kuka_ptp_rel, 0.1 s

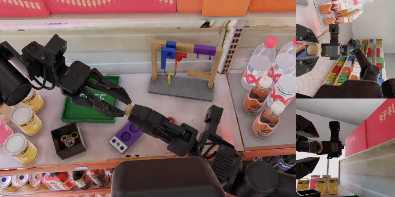R joints 156 -121 -119 -143 -132 -9 13, 323 62 196, 41 88 26, 10 24 -97, 46. L joints 78 113 75 -106 76 -5 -75, 338 89 205, -41 -87 -26, -90 43 0, 29. Camera 1 -2 852, 49 4 -87, 2 -100 -4

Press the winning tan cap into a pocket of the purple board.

R: PTP_REL {A1 0.14, A2 -0.17, A3 0.17, A4 -0.17, A5 0.38, A6 -0.61, A7 -0.18}
R: GRIP(17.2)
L: GRIP(17.2)
